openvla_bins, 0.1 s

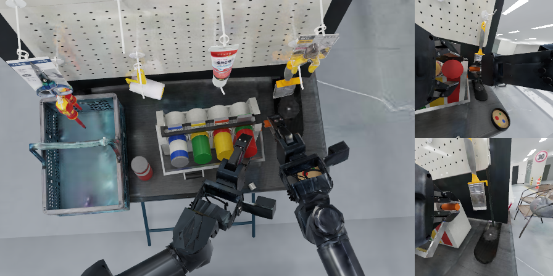R 169 -38 1472, -34 -73 59, 7 61 79, 18. L 96 20 1434, 41 -74 53, 6 61 79, 65. Camera 1603, 0 -22 -97

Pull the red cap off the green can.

129 128 128 128 128 128 0 128 128 128 128 128 128 56
